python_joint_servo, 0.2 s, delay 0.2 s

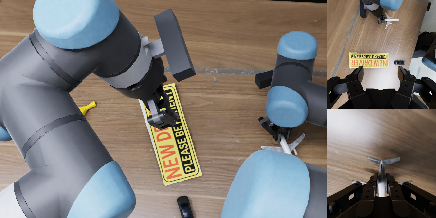R joints -199 -82 126 -118 -102 -36, 376 -292 57, -32 -11 -94, 33 -95 0, 14. L joints -234 -115 105 -99 -97 19, 309 4 419, 9 -33 -94, -96 -28 0, 62. Camera 37 2 1025, 38 1 -92, 1 -100 0
right.servo_j([-3.471, -1.438, 2.202, -2.059, -1.780, -0.633])
right.gripper.move(0.014)
left.servo_j([-4.089, -2.004, 1.833, -1.726, -1.687, 0.327])
left.gripper.move(0.062)

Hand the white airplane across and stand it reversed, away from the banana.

right.servo_j([-3.473, -1.434, 2.204, -2.062, -1.783, -0.634])
right.gripper.move(0.000)
left.servo_j([-4.083, -1.999, 1.841, -1.734, -1.680, 0.310])
